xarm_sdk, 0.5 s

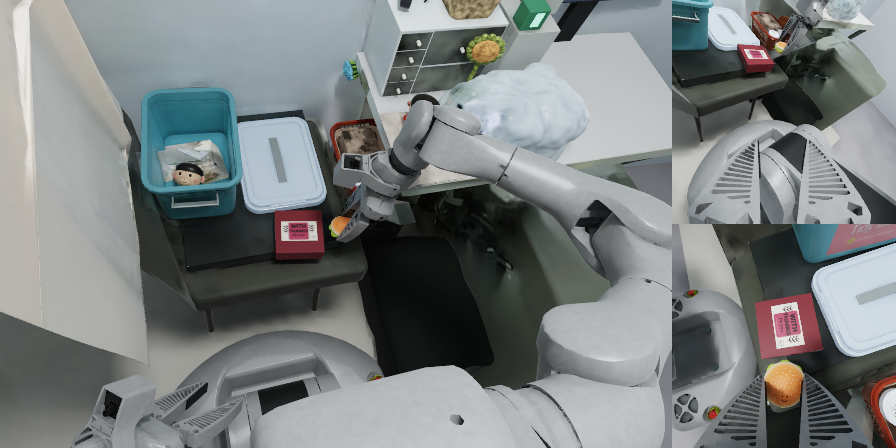R 444 -195 88, 0 29 -96, 95 -31 -9, 46. L 147 107 191, 31 -65 -69, -59 -70 40, 61. Camera 37 58 982, 41 -23 -88, -25 -96 14
right.set_servo_cartesian([444.2, -194.8, 88.1, -174.6, -16.0, 70.2])
right.set_gripper_position(323)
left.set_servo_cartesian([147.5, 107.2, 191.1, 150.3, -37.1, -21.0])
left.set_gripper_position(432)

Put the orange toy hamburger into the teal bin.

right.set_servo_cartesian([459.4, -147.3, 185.7, -167.7, -21.3, 61.4])
right.set_gripper_position(289)
left.set_servo_cartesian([147.4, 107.2, 191.0, 150.4, -37.1, -21.0])
left.set_gripper_position(429)
